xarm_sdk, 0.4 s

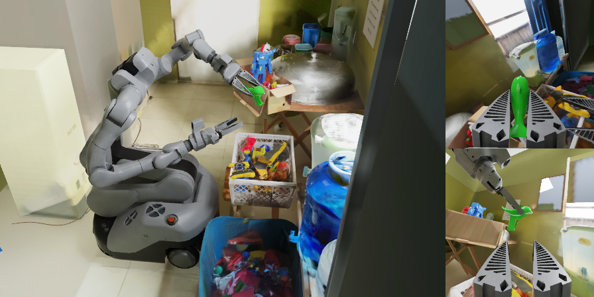R 432 30 750, 85 45 27, 39 -89 22, 67. L 503 102 884, 80 -44 -40, -59 -67 -45, 48. Camera 523 -1551 1684, -8 82 -56, 100 10 0
right.set_servo_cartesian([431.8, 30.5, 750.1, 38.9, -69.3, 166.8])
right.set_gripper_position(477)
left.set_servo_cartesian([502.9, 102.3, 884.2, -131.2, -52.8, -83.9])
left.set_gripper_position(337)

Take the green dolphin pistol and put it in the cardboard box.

right.set_servo_cartesian([428.4, 27.8, 748.7, 38.7, -69.5, 166.9])
right.set_gripper_position(488)
left.set_servo_cartesian([514.4, 137.1, 935.3, -128.9, -44.7, -80.2])
left.set_gripper_position(22)
